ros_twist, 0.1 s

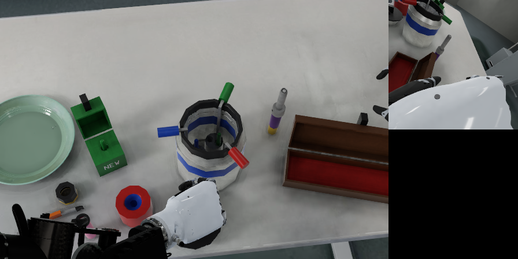R 504 -292 173, 42 80 -42, 83 -15 54, 44, tips -27 111 189, -31 177 207, -38 125 157, -59 130 148, -79 136 140. L 349 43 53, 30 6 -95, 28 -96 3, 49, tips 9 108 196, 10 189 202, 23 127 151, 45 133 145, 66 138 140. Camera 82 64 888, 47 -4 -88, -8 -100 0

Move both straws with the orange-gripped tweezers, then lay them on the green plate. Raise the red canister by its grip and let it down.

right_twist: {linear: {x: 0.000, y: 0.000, z: 0.000}, angular: {x: 0.00, y: 0.00, z: 0.00}}
right_gripper: {position: 0.043}
right_thumb: {thumb_x: 0.000, thumb_y: 0.000, thumb_z: 0.000}
right_index: {index_x: 0.000, index_y: 0.000, index_z: 0.000}
right_middle: {middle_x: 0.000, middle_y: 0.000, middle_z: 0.000}
right_ring: {ring_x: 0.000, ring_y: 0.000, ring_z: 0.000}
right_little: {little_x: 0.000, little_y: 0.000, little_z: 0.000}
left_twist: {linear: {x: 0.004, y: -0.002, z: 0.012}, angular: {x: 0.00, y: 0.00, z: 0.00}}
left_gripper: {position: 0.056}
left_thumb: {thumb_x: 0.000, thumb_y: 0.000, thumb_z: 0.000}
left_index: {index_x: 0.000, index_y: 0.000, index_z: 0.000}
left_middle: {middle_x: 0.000, middle_y: 0.000, middle_z: 0.000}
left_ring: {ring_x: 0.000, ring_y: 0.000, ring_z: 0.000}
left_little: {little_x: 0.000, little_y: 0.000, little_z: 0.000}
